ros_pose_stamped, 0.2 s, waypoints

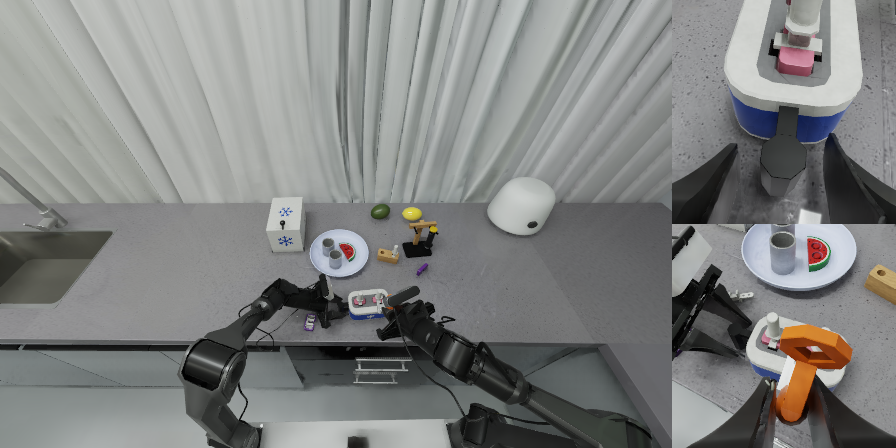R 226 -93 197, 68 33 -65, 43 -90 -1, 15. L 311 30 37, 12 -75 -65, -99 -17 1, 47. Camera -64 31 822, 69 0 -73, -2 -100 -2
right_pose: {position: {x: 0.2260, y: -0.0934, z: 0.1968}, orientation: {x: -0.885, y: -0.201, z: -0.408, w: 0.096}}
right_gripper: {position: 0.0147}
left_pose: {position: {x: 0.3111, y: 0.0304, z: 0.0371}, orientation: {x: 0.694, y: -0.585, z: 0.317, w: 0.273}}
left_gripper: {position: 0.0473}

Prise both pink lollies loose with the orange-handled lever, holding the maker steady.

right_pose: {position: {x: 0.2390, y: -0.1158, z: 0.2065}, orientation: {x: -0.886, y: -0.209, z: -0.400, w: 0.108}}
right_gripper: {position: 0.0000}
left_pose: {position: {x: 0.3111, y: 0.0372, z: 0.0413}, orientation: {x: 0.698, y: -0.585, z: 0.316, w: 0.267}}
left_gripper: {position: 0.0484}
